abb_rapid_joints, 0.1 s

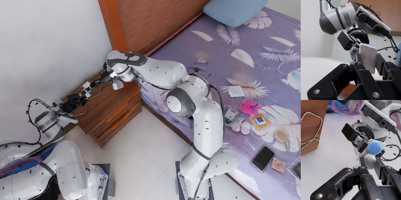R joints 11 36 36 -93 58 129 -56, 463 306 273, -34 84 -42, -64 13 76, 22. L joints -66 -75 114 -140 -39 114 47, 439 329 254, 34 -84 42, 16 -38 -91, 29. Camera -141 -49 1135, 51 -1 -86, -3 -100 -1
T_ROB_R: MoveAbsJ [10.8,36.1,35.5,-92.8,58.1,128.9,-55.5], vmax, fine, tool0;
T_ROB_R: g_MoveTo 22.5;
T_ROB_L: MoveAbsJ [-66.0,-74.7,113.8,-139.5,-38.9,113.5,46.8], vmax, fine, tool0;
T_ROB_L: g_MoveTo 28.7;

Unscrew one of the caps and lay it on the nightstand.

T_ROB_R: MoveAbsJ [9.7,35.7,36.1,-93.3,57.4,128.3,-56.5], vmax, fine, tool0;
T_ROB_R: g_MoveTo 0.3;
T_ROB_L: MoveAbsJ [-65.8,-74.6,114.0,-139.7,-38.9,113.5,47.0], vmax, fine, tool0;
T_ROB_L: g_MoveTo 0.2;
